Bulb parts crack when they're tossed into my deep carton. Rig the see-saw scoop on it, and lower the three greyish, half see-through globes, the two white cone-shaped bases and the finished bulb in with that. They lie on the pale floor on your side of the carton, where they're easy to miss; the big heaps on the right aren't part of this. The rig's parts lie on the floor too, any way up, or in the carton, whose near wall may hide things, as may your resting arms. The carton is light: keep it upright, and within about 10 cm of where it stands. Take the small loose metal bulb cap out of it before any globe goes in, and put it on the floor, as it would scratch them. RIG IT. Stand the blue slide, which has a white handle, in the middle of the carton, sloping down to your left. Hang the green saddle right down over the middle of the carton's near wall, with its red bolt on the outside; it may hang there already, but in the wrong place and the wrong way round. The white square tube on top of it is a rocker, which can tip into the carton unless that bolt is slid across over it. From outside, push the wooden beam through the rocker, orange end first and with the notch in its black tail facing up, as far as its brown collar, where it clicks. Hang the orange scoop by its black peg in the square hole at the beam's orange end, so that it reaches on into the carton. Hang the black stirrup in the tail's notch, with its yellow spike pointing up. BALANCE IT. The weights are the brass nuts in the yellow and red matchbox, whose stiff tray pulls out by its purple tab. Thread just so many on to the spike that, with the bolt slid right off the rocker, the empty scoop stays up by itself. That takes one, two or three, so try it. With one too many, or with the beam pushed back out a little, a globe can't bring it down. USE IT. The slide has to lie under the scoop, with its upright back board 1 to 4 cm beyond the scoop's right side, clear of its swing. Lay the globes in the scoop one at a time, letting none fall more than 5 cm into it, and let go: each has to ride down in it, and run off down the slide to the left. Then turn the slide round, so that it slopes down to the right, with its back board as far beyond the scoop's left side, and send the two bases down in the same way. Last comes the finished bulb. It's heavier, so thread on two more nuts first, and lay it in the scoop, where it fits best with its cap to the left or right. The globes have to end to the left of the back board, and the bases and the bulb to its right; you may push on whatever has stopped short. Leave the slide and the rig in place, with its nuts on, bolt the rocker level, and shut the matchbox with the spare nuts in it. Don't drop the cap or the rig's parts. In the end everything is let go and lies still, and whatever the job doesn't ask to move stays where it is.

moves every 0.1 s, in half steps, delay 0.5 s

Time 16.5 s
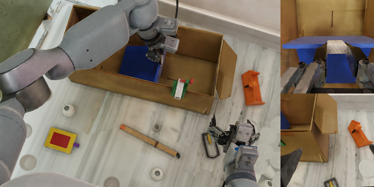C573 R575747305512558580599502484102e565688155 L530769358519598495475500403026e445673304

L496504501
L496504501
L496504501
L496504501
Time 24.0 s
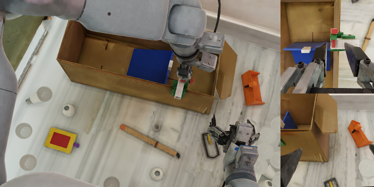C573 R575747305512558580599502484102e565688155 L541733332515599496475500403028e456608322

L505550496e534512495
L506546498e538506493
L501540504
L499524504
L499510498
hold
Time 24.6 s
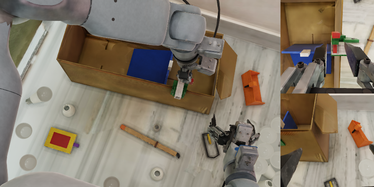C573 R575747305512558580599502484102e565688155 L543741331516599496476500403028e459611322

hold
L503500501502500499472
L503500501502500499472
L501500497500500500482
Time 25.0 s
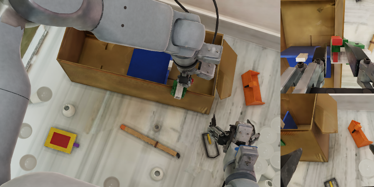C573 R575747305512558580599502484102e565688155 L543746332515599497476501403028e463613321

L499500498500500500488
L499500498500500500488
L500500500500500500488
hold
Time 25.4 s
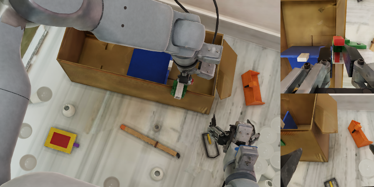C573 R575747305512558580599502484102e565688155 L543746332515599498476501403012e463612321

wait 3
L500478500
L500454500
L503432501
L503424501
L503428501502510499490e504426486
L502434499504520499490e512424481
L487448506508538499490
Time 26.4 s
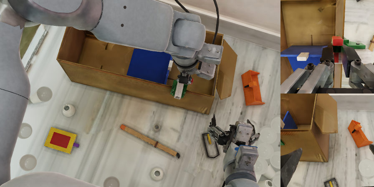C573 R575747305512558580599502484102e565688155 L543742332515599498476501403012e462609321

L477462508512554498490
L468474507513558495490
L461478505510558492490e449478500
L454484507512558492490e434490506
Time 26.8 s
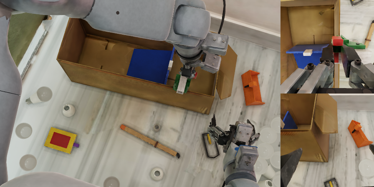C573 R575747305512558580599502484102e565688155 L544728331515599497469502405012e461598319

L461486503511556490490
L461490498511556490490
L458492506516556490490
L456494507516556492490e446490497
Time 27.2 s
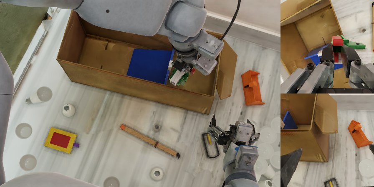C573 R575747305512558580599502484102e565688155 L539722333519598499433512427012e458589317

L456494502516556492490e446494497
L460496501515556495490
L458498500516556499490
L460498505518556502490
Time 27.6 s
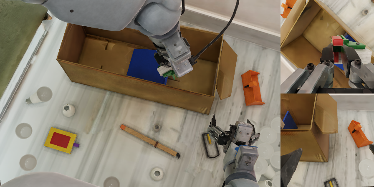C573 R575747305512558580599502484102e565688155 L531720334526596500410524464012e447586317

L459498504518556504490
L463498502517556507490
L460500501514556510490
L464500500513556514490
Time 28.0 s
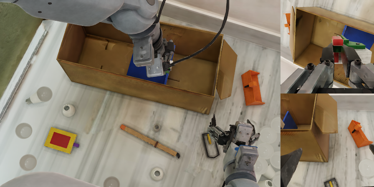C573 R575747305512558580599502484102e565688155 L523719335530595500405530509012e439583316

L466502501514556516490
L468502500512556517490
L466504499510554518490
L468504498508556518490
